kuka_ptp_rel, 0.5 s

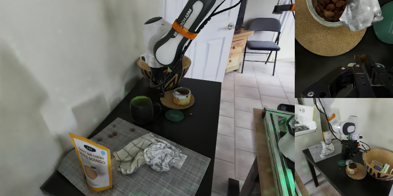R joints 2 22 -12 -124 -6 145 -19, 544 -113 80, -6 -14 -99, -27 96 -12, 14. Camera 296 565 531, 36 -75 -55, -91 -41 -4

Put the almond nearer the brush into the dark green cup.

PTP_REL {A1 2.92, A2 -1.97, A3 1.74, A4 3.91, A5 4.18, A6 -3.63, A7 10.17}
GRIP(0.2)
